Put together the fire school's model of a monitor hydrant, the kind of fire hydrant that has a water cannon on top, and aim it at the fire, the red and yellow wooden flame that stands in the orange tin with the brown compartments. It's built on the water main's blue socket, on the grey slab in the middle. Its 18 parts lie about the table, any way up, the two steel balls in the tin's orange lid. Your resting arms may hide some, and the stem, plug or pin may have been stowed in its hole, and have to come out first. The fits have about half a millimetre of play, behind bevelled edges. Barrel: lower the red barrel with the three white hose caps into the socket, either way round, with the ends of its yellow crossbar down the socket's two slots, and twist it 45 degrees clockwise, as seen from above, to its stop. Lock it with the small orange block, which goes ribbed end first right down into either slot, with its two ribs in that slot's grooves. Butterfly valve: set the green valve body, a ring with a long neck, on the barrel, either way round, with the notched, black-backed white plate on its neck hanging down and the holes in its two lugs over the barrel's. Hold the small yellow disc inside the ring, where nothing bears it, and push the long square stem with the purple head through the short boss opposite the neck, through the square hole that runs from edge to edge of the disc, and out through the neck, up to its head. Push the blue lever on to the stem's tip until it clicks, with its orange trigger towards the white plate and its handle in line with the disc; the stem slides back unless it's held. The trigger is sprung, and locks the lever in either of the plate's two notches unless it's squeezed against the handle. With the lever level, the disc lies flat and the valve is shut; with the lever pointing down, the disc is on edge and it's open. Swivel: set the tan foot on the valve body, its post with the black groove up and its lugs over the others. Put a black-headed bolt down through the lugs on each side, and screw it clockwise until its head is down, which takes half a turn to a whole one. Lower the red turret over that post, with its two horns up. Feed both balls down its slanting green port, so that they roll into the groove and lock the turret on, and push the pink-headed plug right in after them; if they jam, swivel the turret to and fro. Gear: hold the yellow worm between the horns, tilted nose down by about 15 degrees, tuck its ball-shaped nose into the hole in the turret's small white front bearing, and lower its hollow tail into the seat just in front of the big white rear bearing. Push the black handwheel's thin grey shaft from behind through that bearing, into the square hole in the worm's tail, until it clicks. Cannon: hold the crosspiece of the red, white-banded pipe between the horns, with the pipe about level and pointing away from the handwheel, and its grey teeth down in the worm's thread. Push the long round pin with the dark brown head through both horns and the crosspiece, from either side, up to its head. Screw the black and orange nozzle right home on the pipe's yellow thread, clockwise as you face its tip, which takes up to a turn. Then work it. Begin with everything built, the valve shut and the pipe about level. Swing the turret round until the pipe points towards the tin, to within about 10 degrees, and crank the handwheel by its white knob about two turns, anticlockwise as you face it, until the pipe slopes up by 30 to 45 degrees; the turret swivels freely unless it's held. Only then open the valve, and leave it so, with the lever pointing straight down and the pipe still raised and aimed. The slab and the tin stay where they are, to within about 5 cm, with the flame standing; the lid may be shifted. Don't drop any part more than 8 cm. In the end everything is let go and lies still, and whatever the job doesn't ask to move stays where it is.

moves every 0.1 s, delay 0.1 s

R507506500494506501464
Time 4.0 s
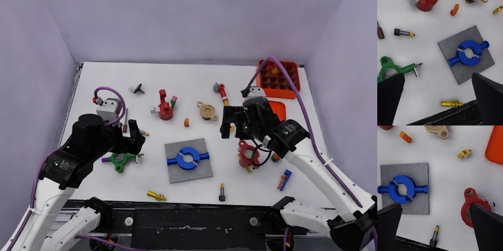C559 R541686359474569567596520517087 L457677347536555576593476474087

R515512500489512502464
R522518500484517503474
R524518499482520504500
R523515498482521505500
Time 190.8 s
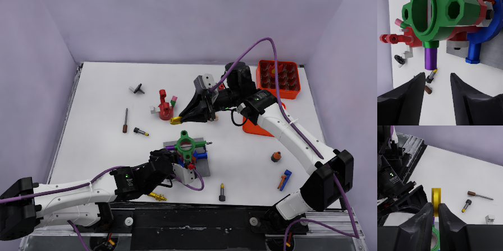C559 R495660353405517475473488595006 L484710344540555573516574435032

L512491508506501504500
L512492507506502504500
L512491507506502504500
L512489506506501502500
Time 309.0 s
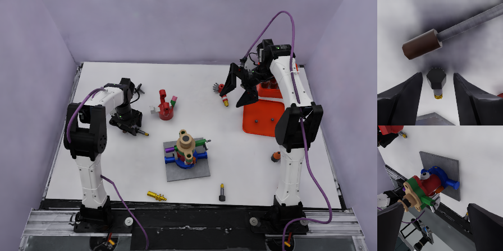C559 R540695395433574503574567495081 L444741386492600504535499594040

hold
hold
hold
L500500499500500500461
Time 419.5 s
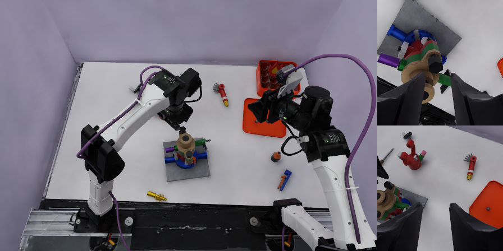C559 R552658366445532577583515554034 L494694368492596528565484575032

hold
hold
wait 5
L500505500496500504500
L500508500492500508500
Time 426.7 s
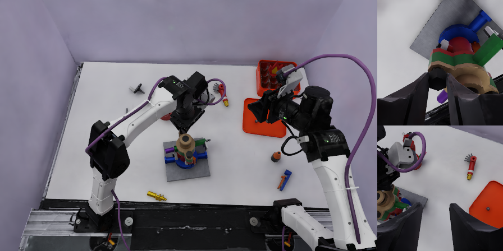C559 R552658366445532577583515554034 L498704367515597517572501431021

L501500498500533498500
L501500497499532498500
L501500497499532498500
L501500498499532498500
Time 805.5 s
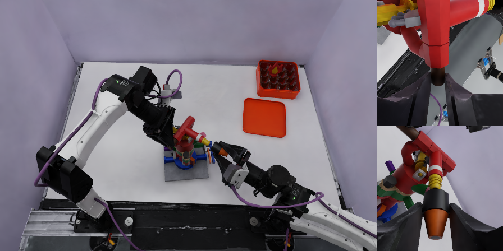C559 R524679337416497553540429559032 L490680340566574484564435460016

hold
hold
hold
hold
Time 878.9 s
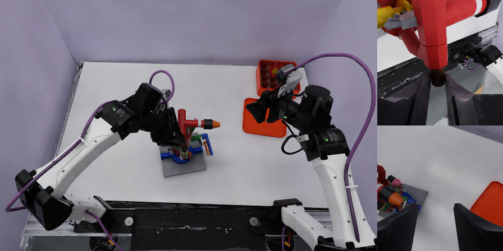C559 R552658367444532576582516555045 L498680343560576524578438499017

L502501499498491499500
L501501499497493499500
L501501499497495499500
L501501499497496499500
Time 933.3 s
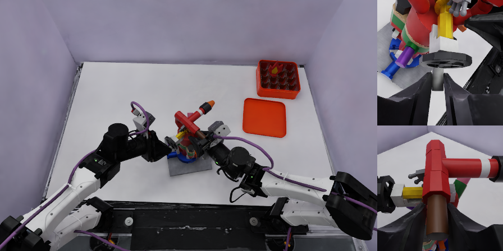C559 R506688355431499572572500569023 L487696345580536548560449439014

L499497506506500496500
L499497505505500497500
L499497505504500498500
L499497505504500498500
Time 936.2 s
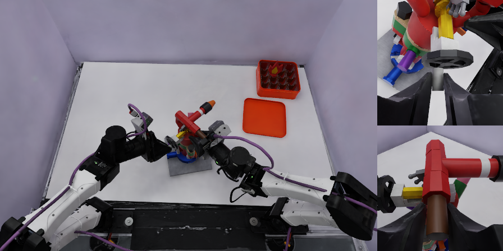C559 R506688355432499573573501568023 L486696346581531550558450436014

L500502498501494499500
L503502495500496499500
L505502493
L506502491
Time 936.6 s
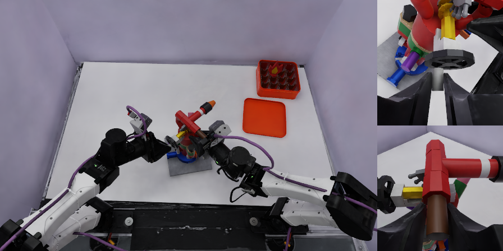C559 R507687355432499573573501568023 L486695347578529555562452438014

L507502489497501498500
L507501488497502498500
L508499488496503498500
L509497487496504497500
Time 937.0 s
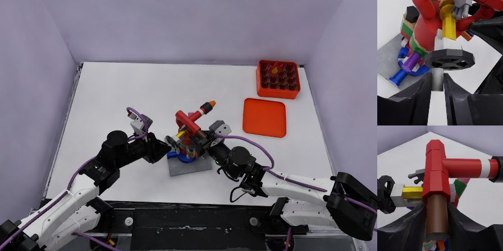C559 R507687355432499573573502568023 L486695347576529558564454439014

L510494486496505497500
L510494486496505496500
L510494486496505496500
L510495486496506496500
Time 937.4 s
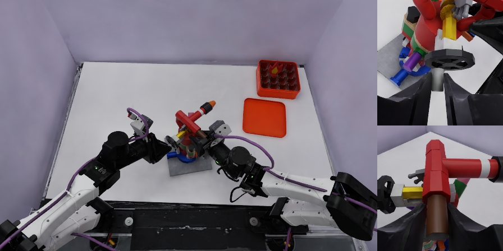C559 R507687355432499573573502568023 L486695347575530559566455440014

L510495486496506496500
L510494486496506496500
L510494486496506496500
L509494487496506496500
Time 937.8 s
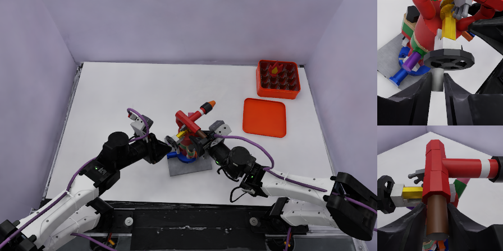C559 R507687355432499573573501568023 L486695347575530560566455440014

L506494491498505497500
L504495494499504497500
L504495494500504498500
L503495495501504498500
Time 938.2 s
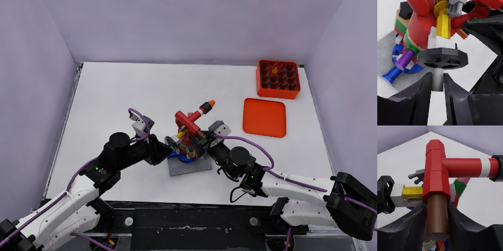C559 R506688355431500573573501569023 L487695345576531557564452441014

L503495496501504498500
L503495497501503499500
L500498500
L497503505501497502500
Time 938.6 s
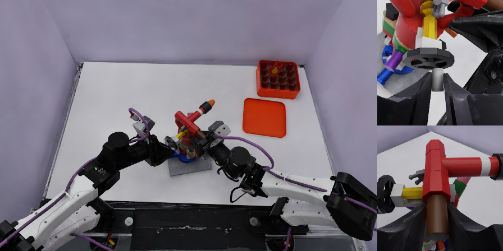C559 R506688355431500573573500569023 L489693342580528552559449437014

L496505506501497502500
L496505505501497502500
L496505505501497502500
L498501502500497502500
L500496498500497501500
L500494498500497501500
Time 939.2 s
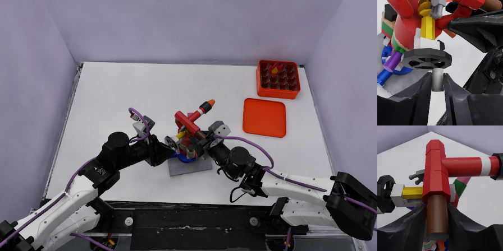C559 R506688355431499573573500569023 L490693342580528553559449437014

L500492498
L499491499
L498490500
L498488500
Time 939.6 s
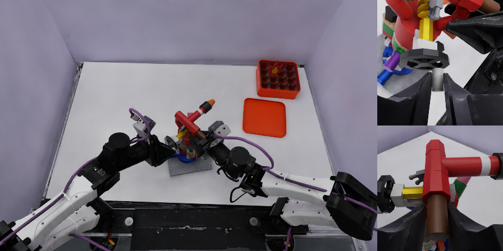C559 R506688355431499573573500569023 L490692342579528554560450438014

L497486501
L497484502
L496482504501500499500
L496480504502501498500
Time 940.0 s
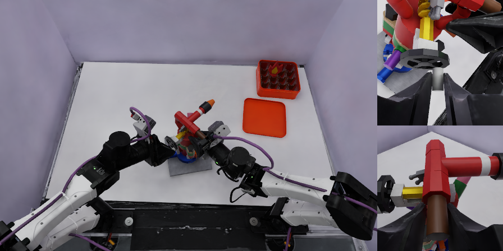C559 R506688354431499572572500569023 L489691342578531553562450439014

L495478505503501497500
L494477507504500497500
L493475508504500497500
L493476510505499497500
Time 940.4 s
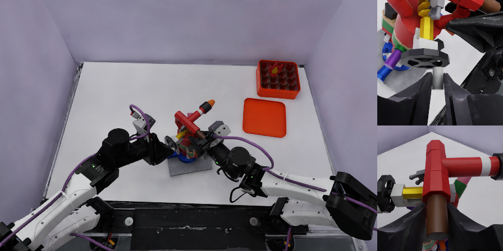C559 R506687354431499572572501569023 L489691342579532551560449439014

L492476511505498497500
L492476512506497497500
L492476513506497497500
L491478514507496497500
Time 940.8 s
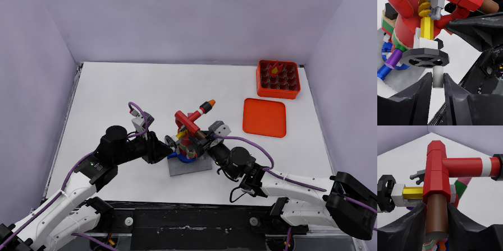C559 R506687355431499573573501569023 L488690342581533549559448438014

L491478515507496497500
L490480516507495498500
L490482517507494498500
L491482517508494499500
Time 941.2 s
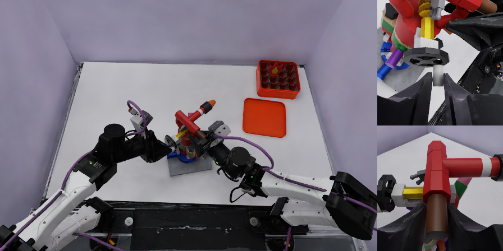C559 R506687355431499573573501569023 L487689342582532547557446438014

L491482516508494499500
L492483516508494499500
L492483516507494499500
L493485514507494499500
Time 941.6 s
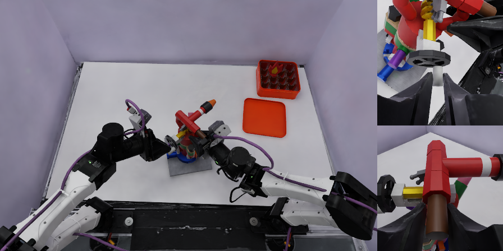C559 R506687355432499573573501568023 L486687344581531549558447438012

L495493509504496500508
L495499506502497501500
L497501504
L498501502
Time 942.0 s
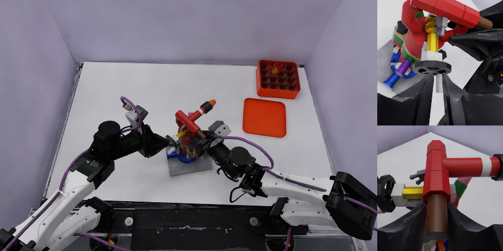C559 R506687355432499573573501568023 L485684347580527554559450437011

L500501500499499501508
hold
L500502499
L500504498
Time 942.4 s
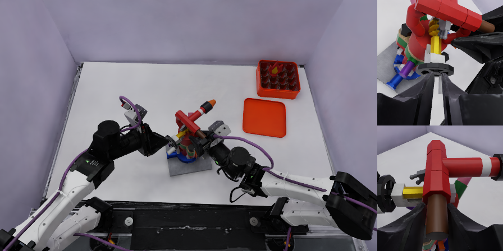C559 R506687355432499573573501568023 L485684348579527555561451438009

L500504498498501500508
L500504498
L500503498
L501503497
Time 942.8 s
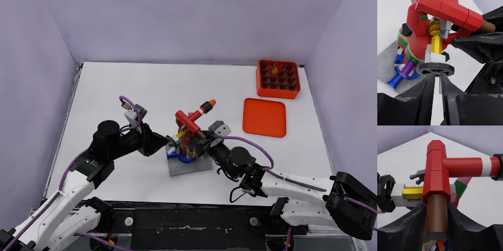C559 R506687355432499573573501568023 L484684348579527555561451438008

L501503497499501500508
L501503498
L501502498
L500502499
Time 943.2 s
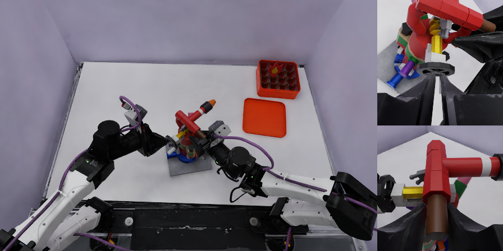C559 R506687355432499573573501568023 L484684347579528555561451438006

L501502499499501500508
L500502499
L500502499
L500502500
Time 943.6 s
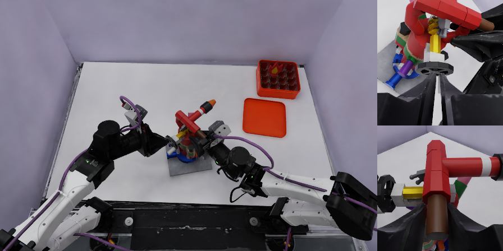C559 R506687355432499573573501568023 L485684347579527554560450437004

L500502500499499500508
L500503500
L495503494498501501530
L488504489497501502531
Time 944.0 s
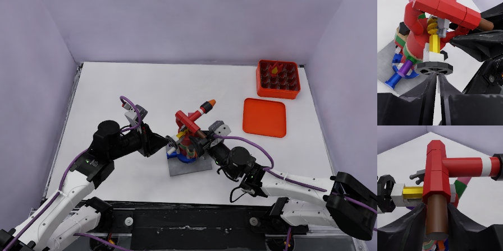C559 R506687355432499573573501568023 L485684347580528554560450437007

L483499489499500501523
L481492492502498500500
L489497491
L498507490
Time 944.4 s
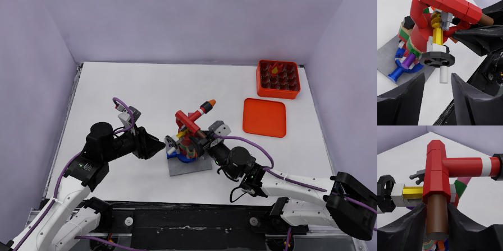C559 R506687355432499573573501568023 L480683345578528556561449439034

L504514488
L506517489
L505512493500500501500
L503506498
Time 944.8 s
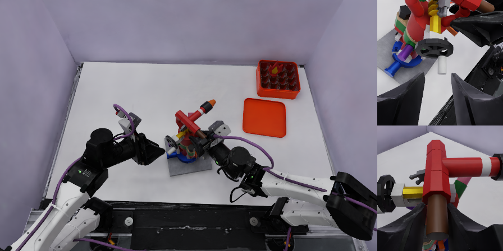C559 R506687355432499573573501568023 L481687341579529553560450438034

L502503500
L503503499502499499500
L503503498502500499500
L504502498
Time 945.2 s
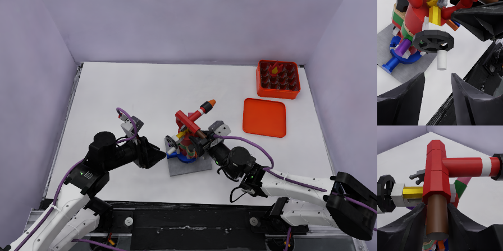C559 R506687355432499573573501568023 L481689339579530553560449438034

L503499500
L502497501503499499500
L501495502503499499500
L501495503503499499500
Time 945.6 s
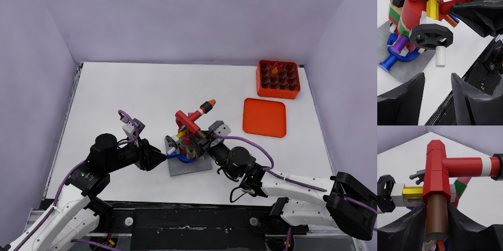C559 R506687355432499573573501568023 L482691338580531552560449438034

L501495503503499499500
L501495503503499499500
L501495502503499499500
L501497502
L500498501
hold
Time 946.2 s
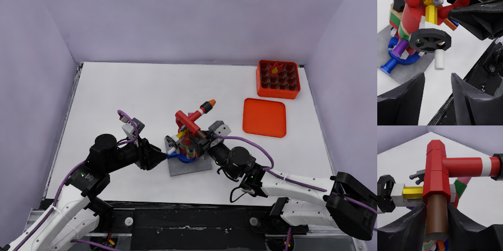C559 R506687355432499573573501568023 L482690339580529553560450437034

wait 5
L503501503500500499500
L507501505501500498500
L510503507
L513503507
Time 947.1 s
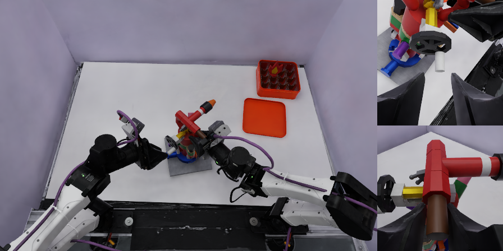C559 R506687355432499573573501568023 L483690339580527554559451436034

L510502506
L509501506
L507499507
L508500506
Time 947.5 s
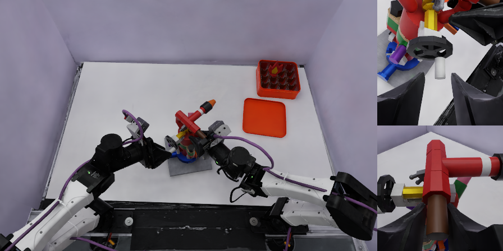C559 R506687355432499573573501568023 L485692341580527553559450436034

L509502505499500500500
L509504504
L508504503498501500500
L506501503
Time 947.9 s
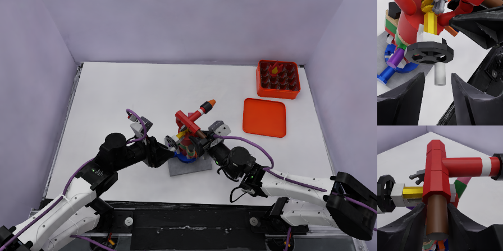C559 R506687355432499573573501568023 L488693342580528553559450437034

L504499502
L502496501501500499494
L502496500501500499494
L502497500501500500488
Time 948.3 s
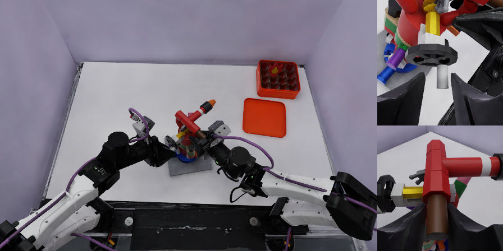C559 R506687355432499573573501568023 L489694343580529552559449437033

L502497500501500500488
L501497500500500500488
L500497501500500500489
L500497501500500499491
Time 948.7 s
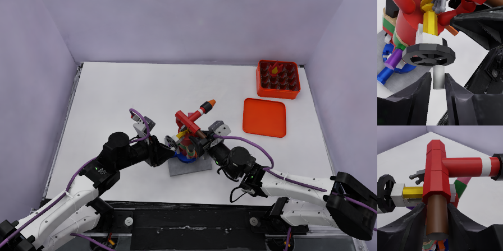C559 R506687355432499573573501568023 L489694342580529552559450437017

L500497501500500500492
L500497501500500500495
L500498501500500500495
L500497501500500500504
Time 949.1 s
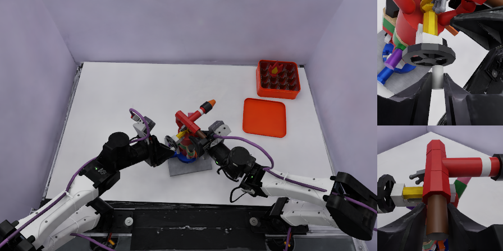C559 R506687355432499573573501568023 L489694342580529552559450437013

L500497501
L500498501
L500498500
L501498500
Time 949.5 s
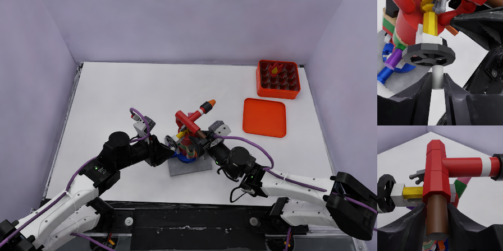C559 R506688355432499573573501568023 L489694342580530552559449437013

L501498500
L501498500
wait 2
L500498500501499500505
L500498500500498501500
L500497500
L501495499
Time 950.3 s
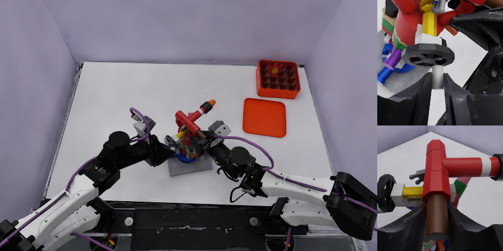C559 R506688355432499573573501568023 L489694342580530552559449437014

L500495499
L500495499
L500494499
L500492499
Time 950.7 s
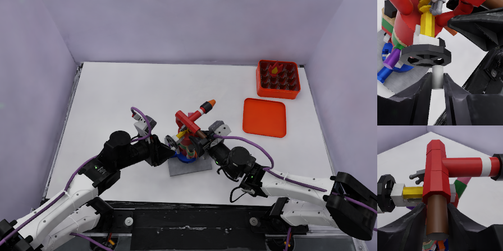C559 R506688355432499573573501568023 L490693342580531552560450438014

L500491499
L500490499
L500487500
L500485501502500497500
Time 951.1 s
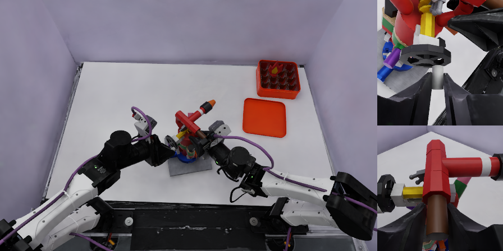C559 R506688355431500573573501569023 L490693342579533552561450439014

L500486501503500497500
L501486502503500497500
L501486501503500497500
L501486501503500497500
L501486501503500497500
L501486501503500497500
L501486501503500497500
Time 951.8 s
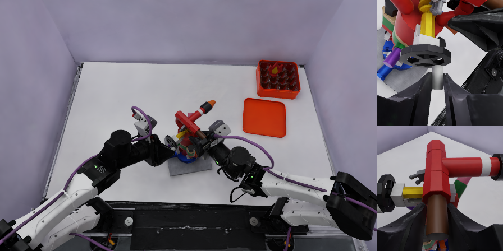C559 R506688355431500573573502569023 L489693342579534552562450439014

L502487501503500497500
L502487501503500497500
L502488501503500496500
L502488501503500496500
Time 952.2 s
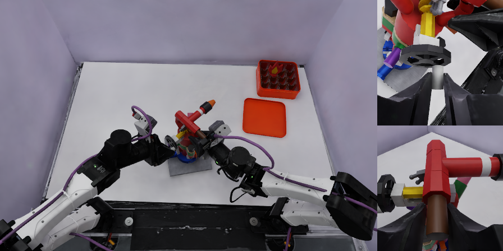C559 R506687355431499573572502569023 L489692342578534552562450439014

L501488501503500497500
L502489501503500497500
L502489501503500497500
L502489501503500497500
L501489501504500497500
L501489501504500497500
L501489501504500497500
L501490502504500497500
L501489502504500497500
L502490501504500497500
L501490500505501495500
L501491500507502494500
L500490501507501494500
L501489500507501494500
L501488501506501495500
L501487501506500495500
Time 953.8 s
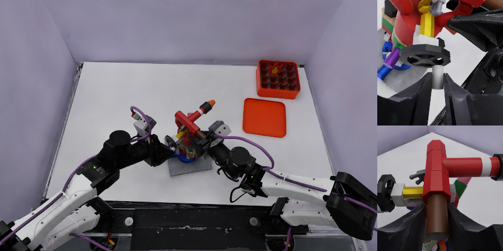C559 R506687354431499572572502569023 L489692341579533552561449439014

L500486501506500495500
L500485502506500495500
L500484502506499495500
L500482502506499495500
L500482503506499495500
L500482503507499495500
L500483503507499495500
L500483502507499495500
L500483503507499495500
L500483503507499495500
L500483503507499495500
L500483503507500495500
L500483503507499495500
L500483503507499495500
L500483503506499495500
L500483503506499495500
L500483503507500495500
L500483503507500495500
L503482500500500490500
L505481497494501484500
L505481498490501481500
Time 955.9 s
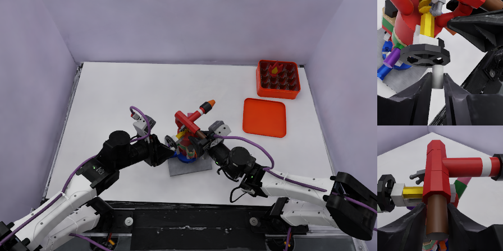C559 R506687354431499572572502569023 L489692341579533553561448441014

R501501501 L504482498489502479500
R501501502 L505482499490502478500
R502501503 L505482500490503477500
R502501503 L505482501490503477500
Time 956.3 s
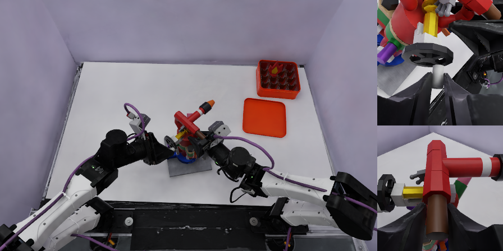C559 R506687354430499572572502570023 L489691341581530550555432451014

R502501503 L505481501490503477500
R502501503 L505481501491502477500
R502501503 L504481501491502477500
R502501503 L504484502493502480500
